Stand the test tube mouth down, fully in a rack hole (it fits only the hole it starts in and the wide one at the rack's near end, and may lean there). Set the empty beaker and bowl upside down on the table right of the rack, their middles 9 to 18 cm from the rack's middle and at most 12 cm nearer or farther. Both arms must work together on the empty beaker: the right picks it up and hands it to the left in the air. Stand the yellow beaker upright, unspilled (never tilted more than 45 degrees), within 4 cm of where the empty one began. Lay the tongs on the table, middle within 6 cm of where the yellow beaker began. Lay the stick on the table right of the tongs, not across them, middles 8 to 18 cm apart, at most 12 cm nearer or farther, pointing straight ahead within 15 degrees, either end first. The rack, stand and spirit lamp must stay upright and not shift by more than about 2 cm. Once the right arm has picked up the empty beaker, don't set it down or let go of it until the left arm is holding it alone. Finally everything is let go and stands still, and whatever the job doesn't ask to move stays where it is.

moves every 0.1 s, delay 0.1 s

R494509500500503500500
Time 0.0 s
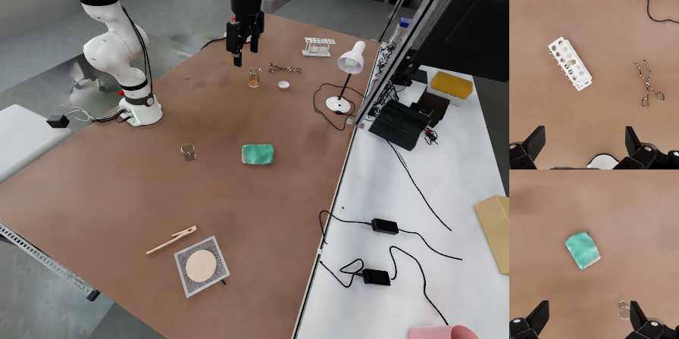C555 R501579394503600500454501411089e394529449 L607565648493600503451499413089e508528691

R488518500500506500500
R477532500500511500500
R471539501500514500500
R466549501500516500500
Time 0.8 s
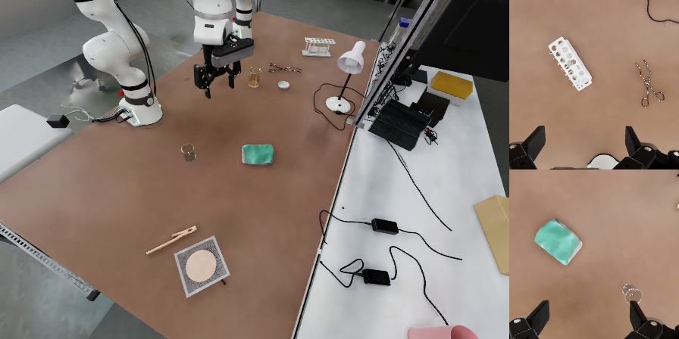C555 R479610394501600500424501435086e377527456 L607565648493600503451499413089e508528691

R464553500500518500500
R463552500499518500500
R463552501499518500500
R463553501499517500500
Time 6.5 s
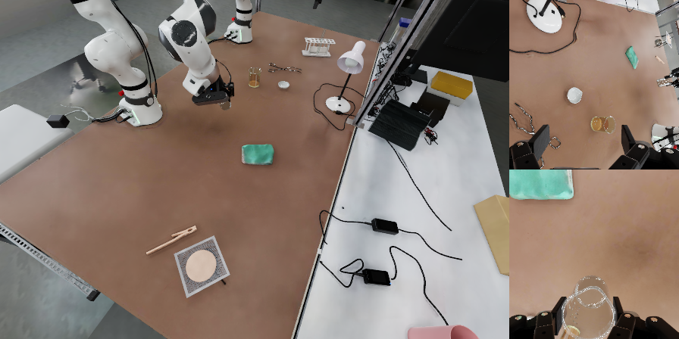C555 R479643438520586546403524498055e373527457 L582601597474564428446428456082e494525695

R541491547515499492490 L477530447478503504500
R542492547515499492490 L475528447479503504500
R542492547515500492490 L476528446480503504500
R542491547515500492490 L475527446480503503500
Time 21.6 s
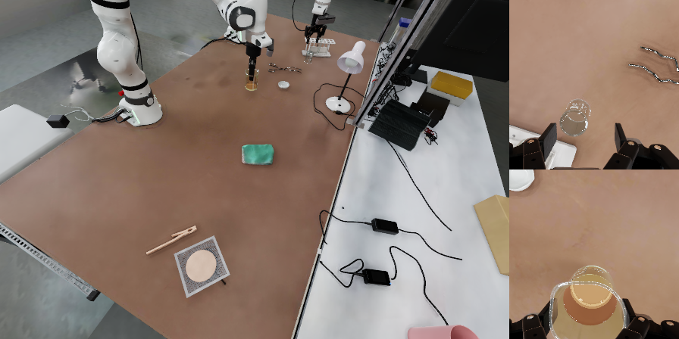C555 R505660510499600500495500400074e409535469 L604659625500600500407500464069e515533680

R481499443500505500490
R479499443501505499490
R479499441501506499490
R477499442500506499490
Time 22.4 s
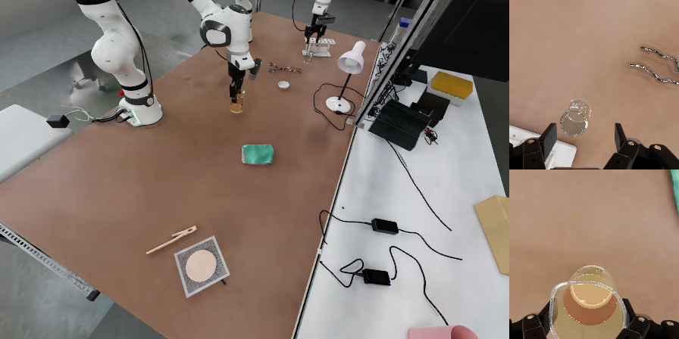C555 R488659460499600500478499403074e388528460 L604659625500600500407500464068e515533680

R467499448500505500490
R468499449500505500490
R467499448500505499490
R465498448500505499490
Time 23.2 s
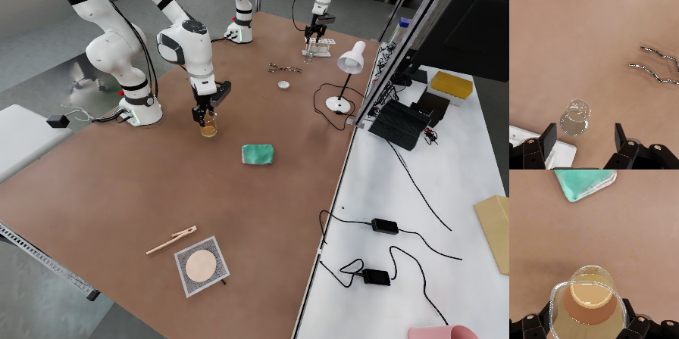C555 R459659416500600500463500407074e369527457 L604659625500600500407500464068e515533680

R463508455500502500490
R472518462
R480524467
R490528479
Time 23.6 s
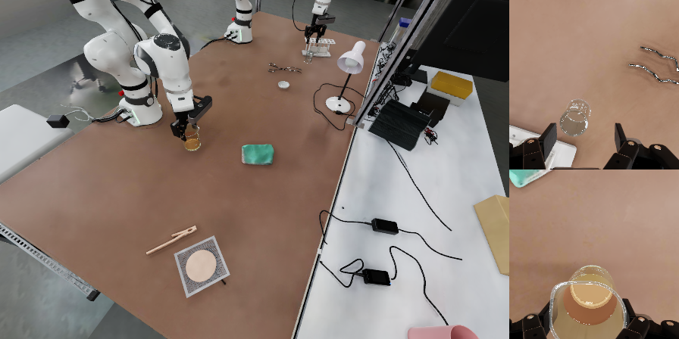C555 R445663398499600501460500408074e368527455 L604659625500600500407500464068e515533680

R494528486
R499521495
R501516498
R502508500
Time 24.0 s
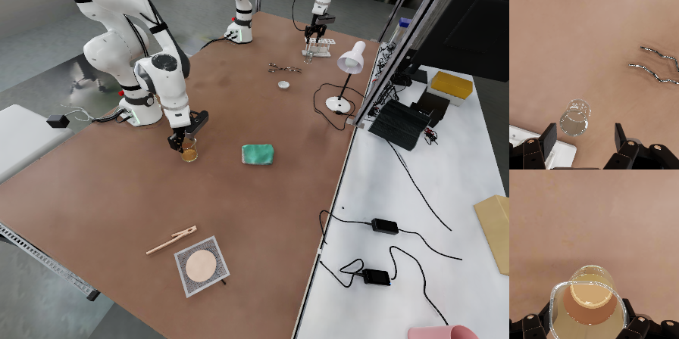C555 R443674393499600500460500408074e378527450 L604659625500600500407500464068e515533680

R501505500
R501502500
hold
hold
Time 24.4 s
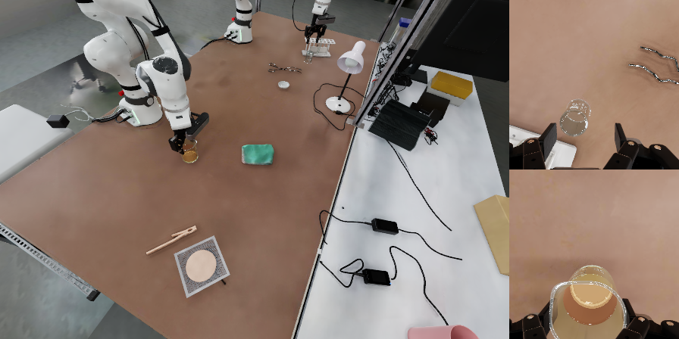C555 R443675393499600500460500408074e380527449 L604659625500600500407500464068e515533680

hold
hold
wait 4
R500500500500500500516
R500500500500500500516
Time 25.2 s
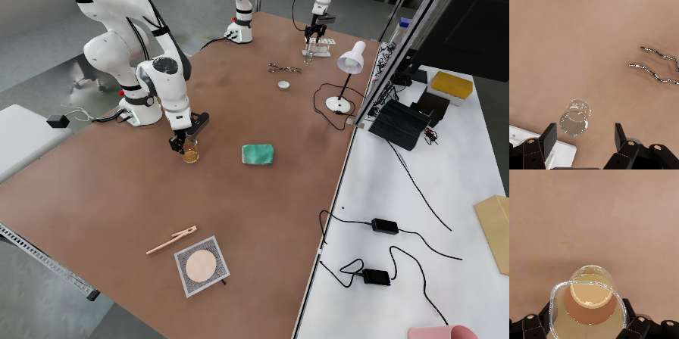C555 R443675393500600500460500408074e380527449 L604659625500600500407500464068e515533680

R500500500500500500516
R500500500500500500510
R500491500
R500483500
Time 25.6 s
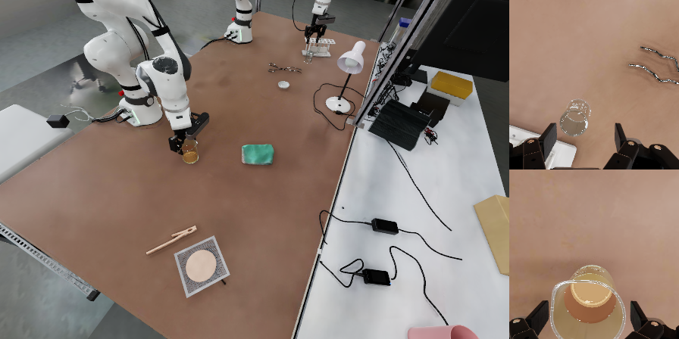C555 R443675393500600500460500408090e379527449 L604659625500600500407500464068e515533680

R506473506500499500500
R511471512500498500500
R525474522500496499500
R533478528500495498500
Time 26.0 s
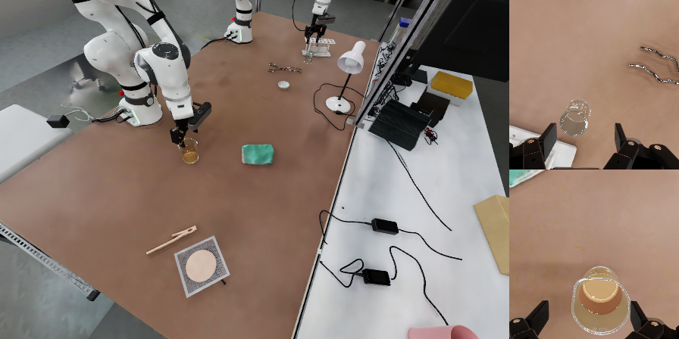C555 R448665396501600500463501407090e372527453 L604659625500600500407500464068e515533680

R543485536500493497500
R547489539500492497500
R548493542500492497500
R547495541500493496500
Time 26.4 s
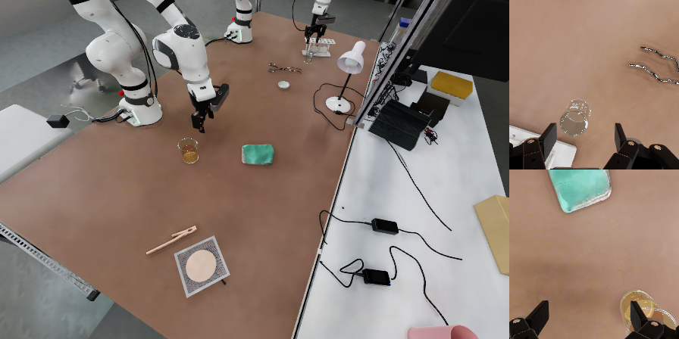C555 R465658412506600501474502403090e372527455 L604659625500600500407500464068e515533680

R545498543500492496500
R545499544500492496500
R545501546500492497500
R545501546500492496500
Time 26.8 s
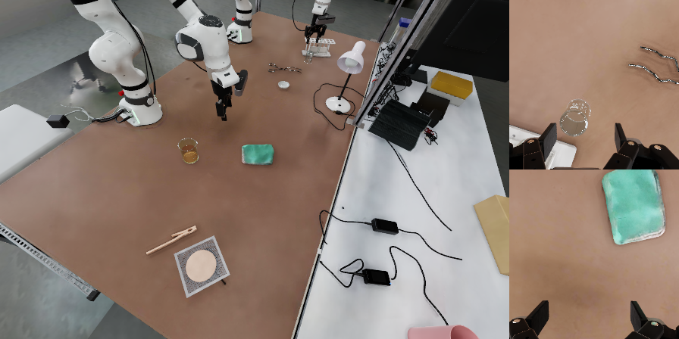C555 R484657431512599502487503401090e380527456 L604659625500600500407500464068e515533680

R544500546500492496500
R544500545500491496500
R544501546500491497500
R544501547501492496500
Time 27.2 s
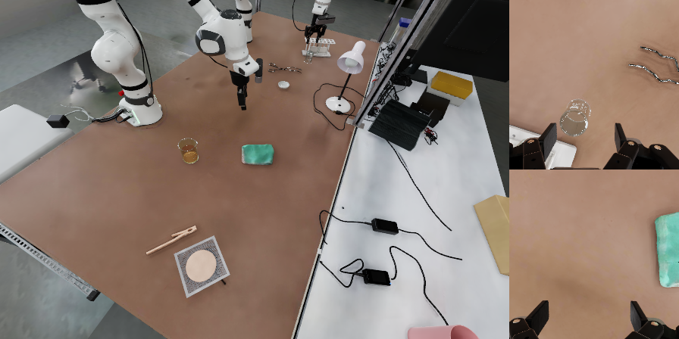C555 R502657451517598504501504400090e392528458 L604659625500600500407500464068e515533680

R541501549501492496500
R538500549500491496500
R536500552500491496500
R536501552500491496500
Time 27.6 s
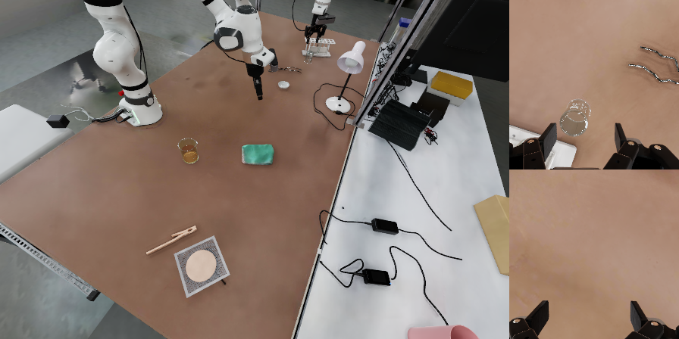C555 R519657473523597508515504401090e404532461 L604659625500600500407500464068e515533680

R534501553500491496500
R535501553500491496500
R534500554500491496500
R534501554500492496500
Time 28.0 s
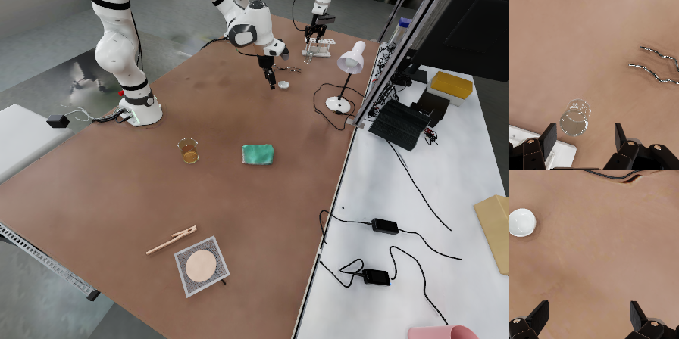C555 R533657497527595512529503404090e415537466 L604659625500600500407500464068e515533680

R533504553499492497500
R532508553499492497500
R530515552500494497500
R527520552500495497500
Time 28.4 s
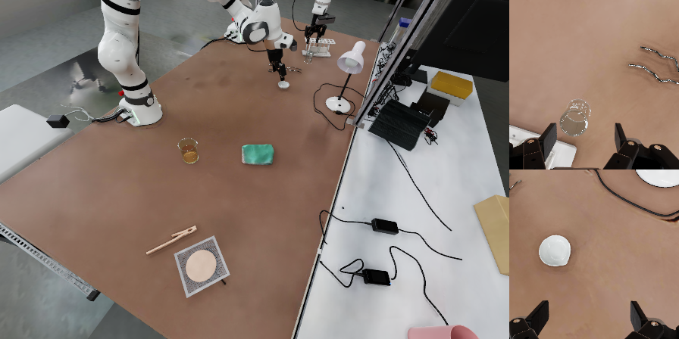C555 R545660520531594515541501409090e426546473 L604659625500600500407500464068e515533680

R523523547500496498500
R521523543500497499500
R517517530
R512513522499499499500
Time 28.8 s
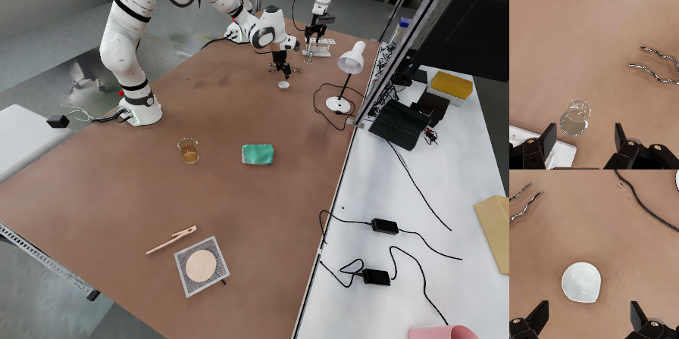C555 R553669540532593518547501412090e436558481 L604659625500600500407500464068e515533680

R506505510
R502501501
R501498497
R500499498
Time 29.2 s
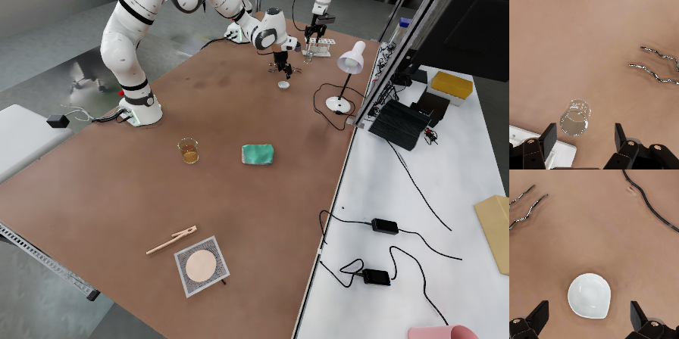C555 R555672544533593518547500412090e438563484 L604659625500600500407500464068e515533680

hold
hold
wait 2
R501506501
R502512504500502500500
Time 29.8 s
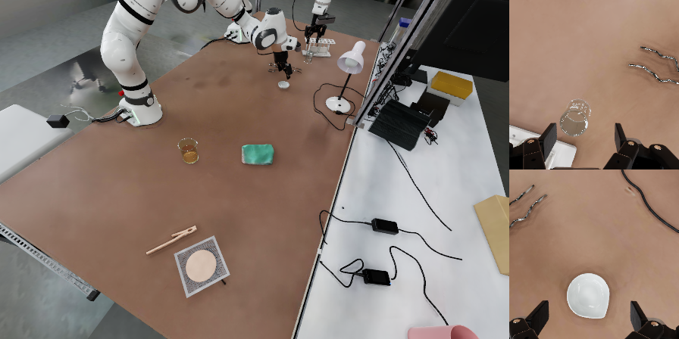C555 R555672544533593517547500412090e438563484 L604659625500600500407500464068e515533680

R505522507
R507527507500503499500
R508529506
R508527505500502500500
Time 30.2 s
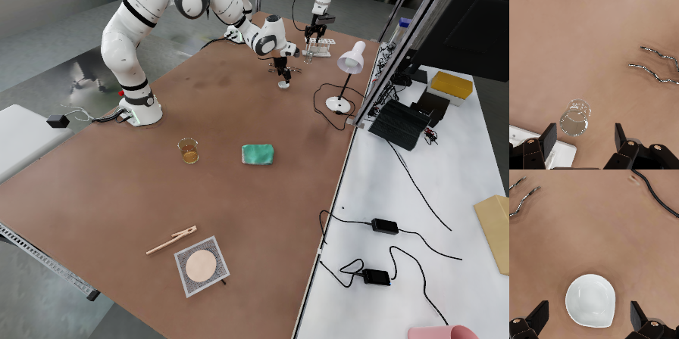C555 R556681546533593516545500410090e441569486 L604659625500600500407500464068e515533680

R506521504
R505516501
R502509501
R502505501
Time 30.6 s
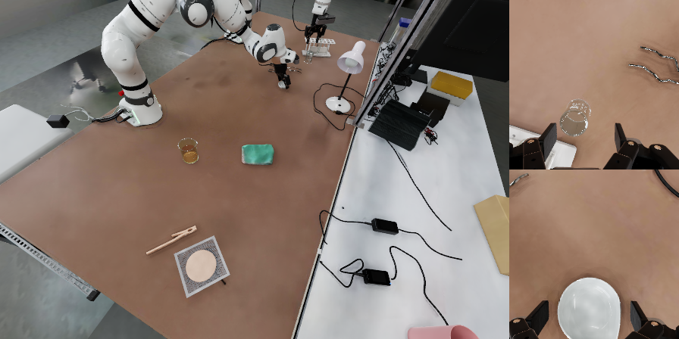C555 R558690547533593516543500410090e444575488 L604659625500600500407500464068e515533680

R502502501500500499460
R502501500500500499460
R501501500500500500460
R500501500500500500460
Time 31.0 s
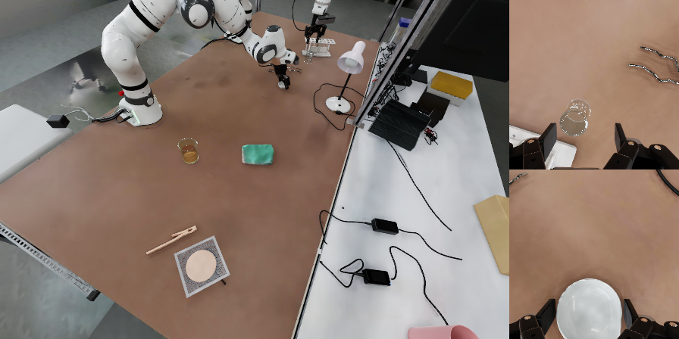C555 R558690547533593516543500410073e444576489 L604659625500600500407500464068e515533680

R501500500500500500460
R501500500500500500460
R501500500500500500460
hold
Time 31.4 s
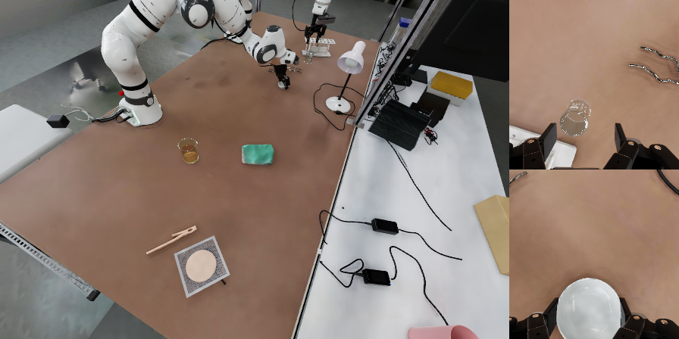C555 R558690547533593516543500410068e444576489 L604659625500600500407500464068e515533680

R499492499
R497484499
R493472497
R490466496
R491471496
